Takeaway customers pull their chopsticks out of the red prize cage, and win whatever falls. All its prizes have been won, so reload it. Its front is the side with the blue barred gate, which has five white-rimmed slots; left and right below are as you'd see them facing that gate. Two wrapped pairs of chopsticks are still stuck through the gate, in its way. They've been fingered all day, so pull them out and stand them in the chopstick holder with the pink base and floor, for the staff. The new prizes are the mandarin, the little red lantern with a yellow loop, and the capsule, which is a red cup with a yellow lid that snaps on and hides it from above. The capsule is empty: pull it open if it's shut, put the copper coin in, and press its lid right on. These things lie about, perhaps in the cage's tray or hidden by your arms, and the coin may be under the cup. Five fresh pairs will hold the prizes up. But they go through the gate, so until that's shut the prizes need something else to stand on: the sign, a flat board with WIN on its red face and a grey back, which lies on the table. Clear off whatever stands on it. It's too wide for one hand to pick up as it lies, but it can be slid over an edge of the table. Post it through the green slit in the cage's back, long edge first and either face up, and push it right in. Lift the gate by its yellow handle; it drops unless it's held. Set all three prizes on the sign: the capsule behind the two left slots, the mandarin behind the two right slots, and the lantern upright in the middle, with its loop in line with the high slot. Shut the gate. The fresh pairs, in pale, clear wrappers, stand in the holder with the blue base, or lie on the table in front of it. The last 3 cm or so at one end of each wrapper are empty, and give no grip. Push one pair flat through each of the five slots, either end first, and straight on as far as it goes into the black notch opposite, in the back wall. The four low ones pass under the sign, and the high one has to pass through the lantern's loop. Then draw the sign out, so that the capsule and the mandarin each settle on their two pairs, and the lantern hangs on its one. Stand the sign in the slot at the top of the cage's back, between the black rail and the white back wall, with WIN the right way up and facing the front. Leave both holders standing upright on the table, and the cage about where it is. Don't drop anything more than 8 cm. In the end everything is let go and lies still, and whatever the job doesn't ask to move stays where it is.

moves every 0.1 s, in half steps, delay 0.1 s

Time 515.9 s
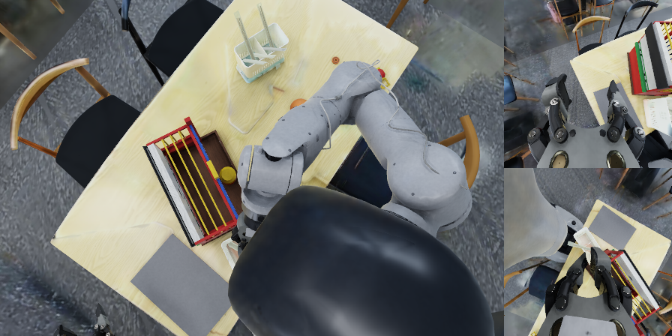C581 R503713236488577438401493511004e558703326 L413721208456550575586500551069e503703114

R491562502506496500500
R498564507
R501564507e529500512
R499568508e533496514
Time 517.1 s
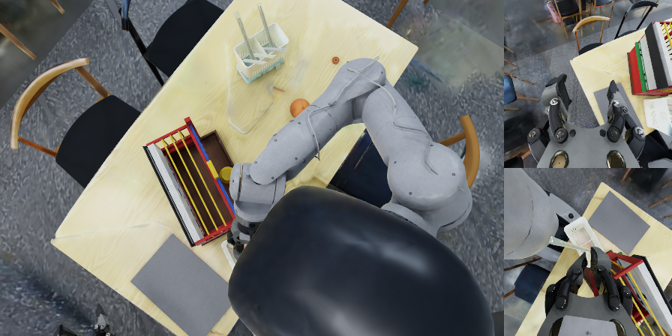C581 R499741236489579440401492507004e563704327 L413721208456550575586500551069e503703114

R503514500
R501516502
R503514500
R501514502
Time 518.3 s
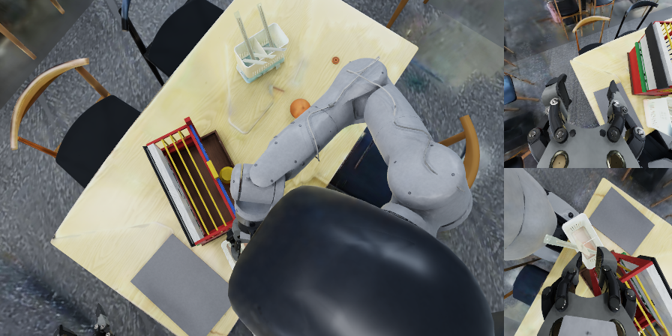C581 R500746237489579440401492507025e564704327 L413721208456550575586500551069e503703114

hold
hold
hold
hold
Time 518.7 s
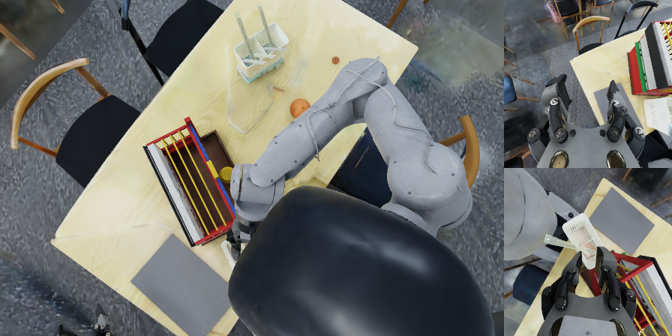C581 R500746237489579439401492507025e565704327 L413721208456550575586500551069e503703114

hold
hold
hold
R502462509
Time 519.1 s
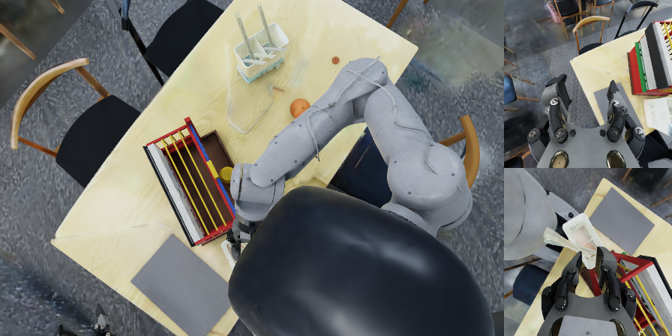C581 R500746237489579439401492507025e564702328 L413721208456550575586500551069e503703114

R504424517
R496408532508492509500
R494414539512480514500
R496434544513472518500
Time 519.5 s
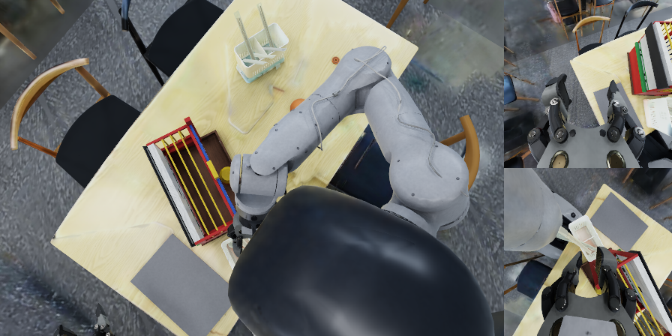C581 R501733241492580440400491502025e563696331 L413721208456550575586500551069e503703114

R496456544514470519500
R507482544516468518508
R515498545516468518508e516388537
R525514547514470517514e524320540
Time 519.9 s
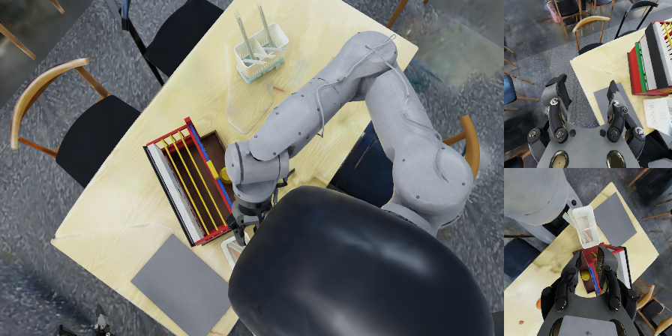C581 R502725248494584445405478476031e562682336 L413721208456550575586500551069e503703114

R534524561520466517510e529296528
R539530569523462517514e535340510
R542532572523460520509e541388501
R535530565520464517512e540436500
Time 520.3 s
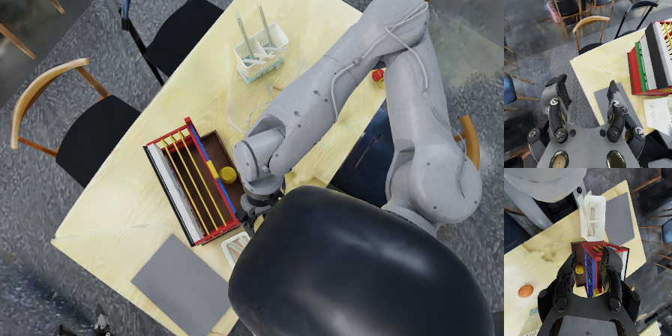C581 R507729256496588452415472455046e566660340 L413721208456550575586500551069e503703114

R526524551516468515508
R515524545514468517510
R510524542513468515506e516476497
R501524541513468515507e502458493
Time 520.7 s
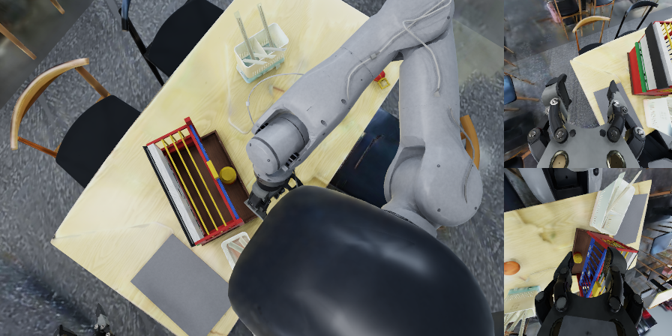C581 R512735268495593462435468431060e572652340 L413721208456550575586500551069e503703114

R495524546516468515500
R487524546516468515500
R481524543516468515500
R473526542515466514500e474464488
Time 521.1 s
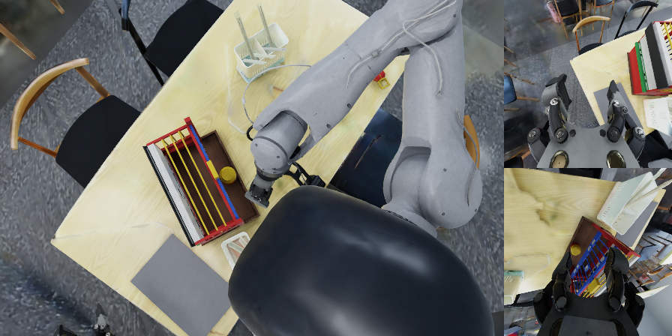C581 R509740277492595471457471414063e572646338 L413721208456550575586500551069e503703114

R469526543513466515500e470468487
R467526547516466515500
R467524544516468515500
R470528539516468515500
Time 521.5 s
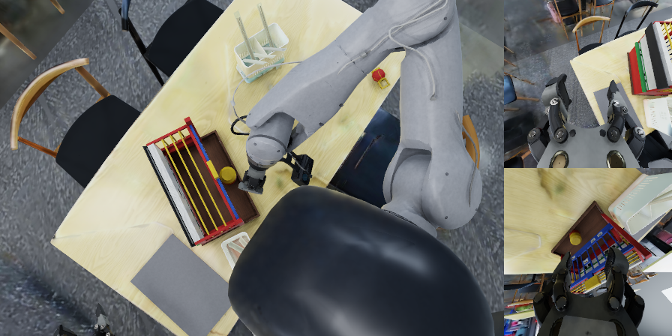C581 R503745285487597478483476404063e567642336 L413721208456550575586500551069e503703114

R473532536515466514500
R481540533515466514500
R485544532513466515500
R495550525512466514500
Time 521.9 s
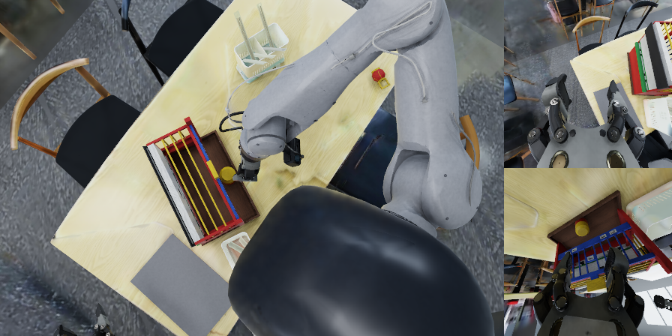C581 R498751292481597484506485401063e564642336 L413721208456550575586500551069e503703114

R498556525515468514500
R497566515513470512500
R495570510509472511500
R497556503507478508500e440498480
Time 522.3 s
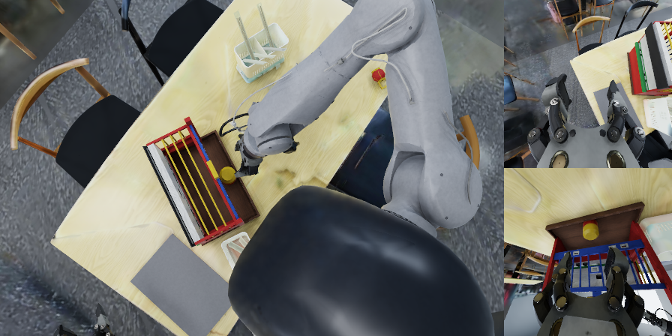C581 R495763297472595488531497405063e558644335 L413721208456550575586500551069e503703114

R493546495504490502500e433492471
R489538494504494499500
R486534491
R491528489e453502477
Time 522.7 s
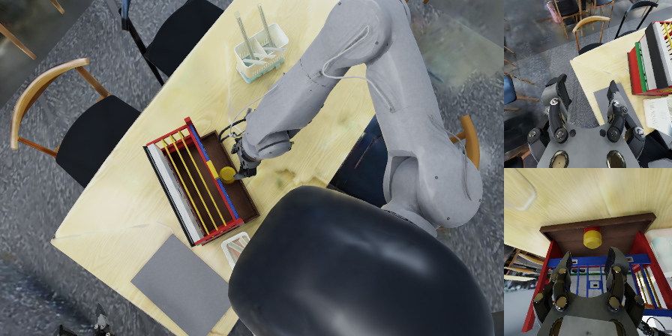C581 R493771297472595489535500406063e548645331 L413721208456550575586500551069e503703114

R489522491e451494471
R493518495
R495514494500496500500
R496512493e473498481
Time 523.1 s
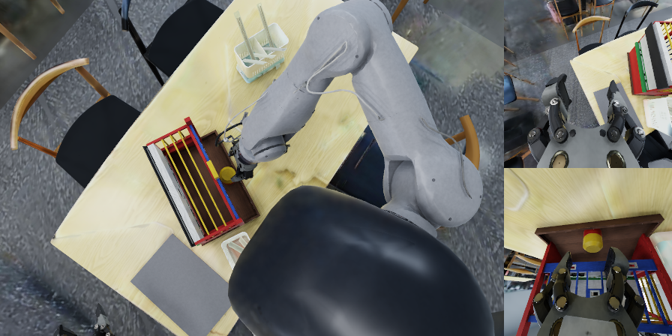C581 R492774296471595489535500406063e542646328 L413721208456550575586500551069e503703114

R496512493e469494477
R496512495
R495512494
R498508494
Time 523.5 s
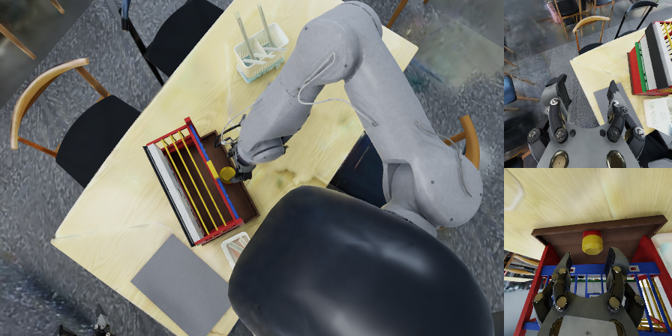C581 R491777296471595489535500406063e538646325 L413721208456550575586500551069e503703114

R499504493e484496488
R500500494e487494488
R500500497
hold
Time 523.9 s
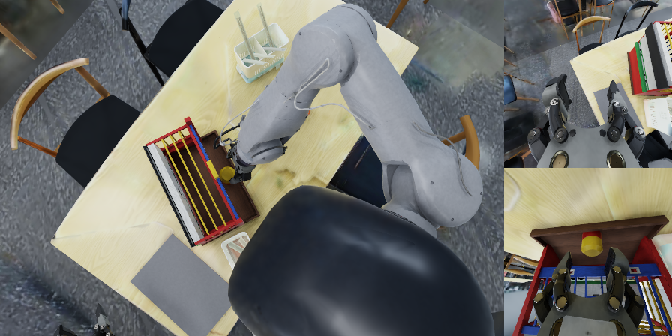C581 R490777295471595489535500406063e536646324 L413721208456550575586500551069e503703114

R500500494
R500500497
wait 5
R489516491
R483528486
R483528483
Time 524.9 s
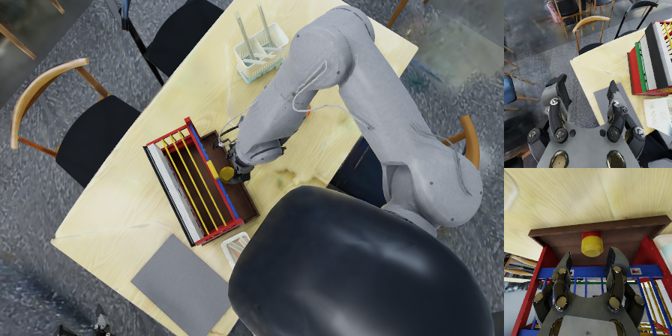C581 R489780294471595488536499407063e534647323 L413721208456550575586500551069e503703114

R488524486e474518483
R488520489e476514481
R492518491
R493516492
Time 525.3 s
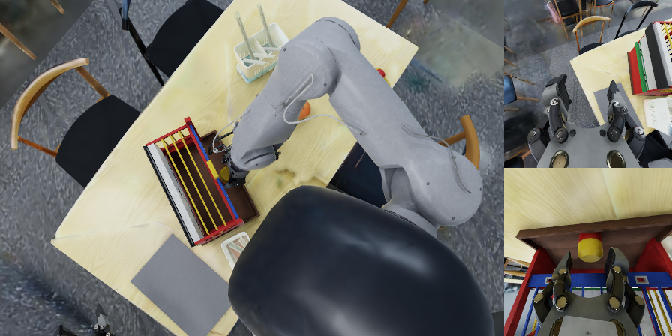C581 R486783292471595489536500407063e531651321 L413721208456550575586500551069e503703114

R498512494
R498510494
R498510494
R496512495
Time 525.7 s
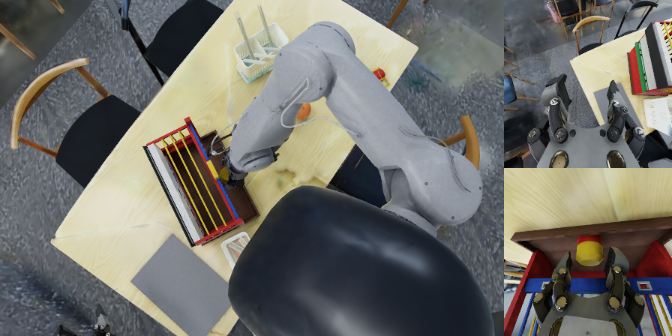C581 R485785292472595488536499407063e529653320 L413721208456550575586500551069e503703114

R497512497
R499508496
R502504496500498500460
R500502497500498500460e493498492
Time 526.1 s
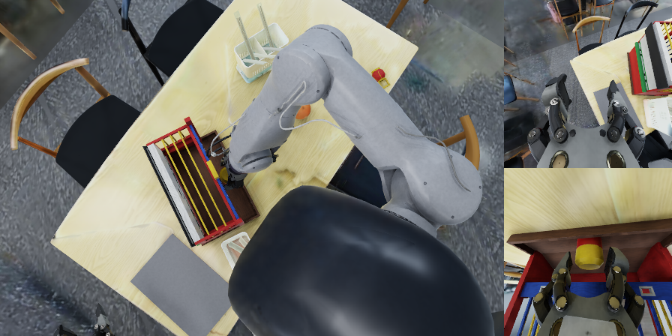C581 R485787291472595488536499407058e529654320 L413721208456550575586500551069e503703114

R499500498500500500460
R499500498500500500460
R502502499500500500460
R502502499500500500460
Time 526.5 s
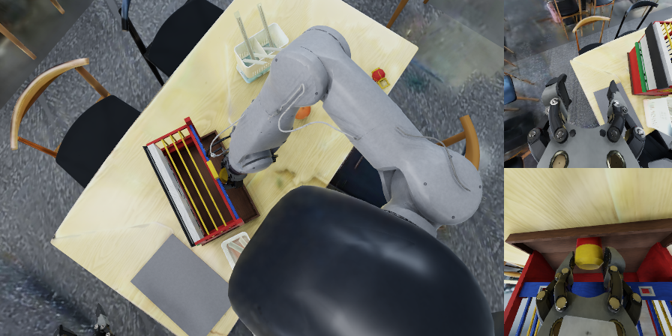C581 R485787291471595488536499407051e528654319 L413721208456550575586500551069e505704115

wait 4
R504486502 L526502517510506505500
R508472503 L550506533521510509500
R508466506 L559512534521512506500
R524460516 L554510532520510504500
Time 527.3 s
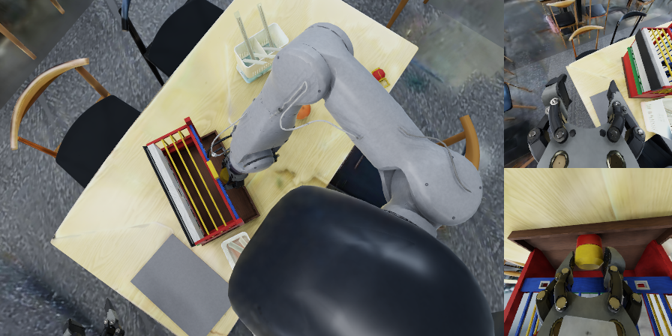C581 R486783291471595488537500407051e530650320 L420722212458540582589500546069e511706117

R542452524 L553506534521510506500
R549446529 L557508535522512507500
R531462521 L538508523514508504500
R514454509492502499490 L537510521513506502500
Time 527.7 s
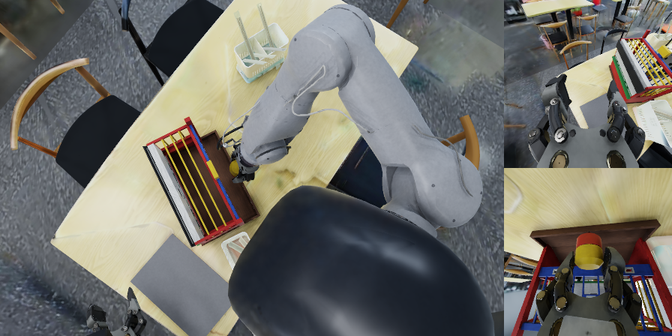C581 R494775296472595489536500407051e536641322 L430722219463526589592498539069e520708120

R504436499483502499490 L546506529518508506500
R501420504484504500490e548438501 L557510532521512506500
R498444504490504501490e531456497 L537508521514508504500
R497446503490502501490 L535508522514506504500
